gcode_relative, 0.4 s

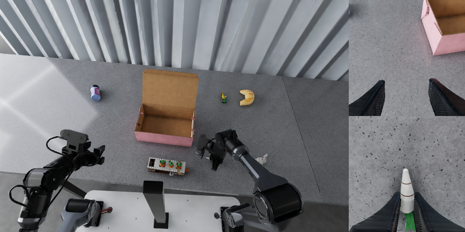R 225 -224 17, 2 0 -100, 95 -31 2, 14. L 190 252 179, 73 -17 -66, -23 -97 -1, 50. Camera -100 -31 834, 56 -1 -83, 3 -100 3

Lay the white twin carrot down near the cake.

T1 G91 G1 X-0.7 Y0.2 Z0.1 A0.1 B0.1 C0.0 S27.6
T2 G91 G1 X0.0 Y0.0 Z0.0 A0.0 B0.0 C0.0 S50.2
